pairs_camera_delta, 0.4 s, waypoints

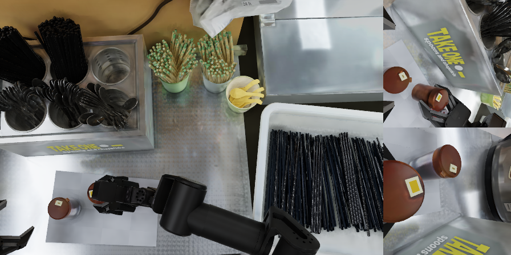R -250 183 1060, -77 6 64, 13 -96 24, 57. L -418 215 934, 50 -43 75, 76 64 -14, 88. Camera 1159, 0 -22 -98

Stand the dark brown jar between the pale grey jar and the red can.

R: position x=-19 y=+32 z=+14 rotation rx=+0.7 ry=+5.3 rz=-2.7 grip=-15 | L: position x=+0 y=+0 z=+0 rotation rx=+0.0 ry=+0.0 rz=+0.0 grip=-1
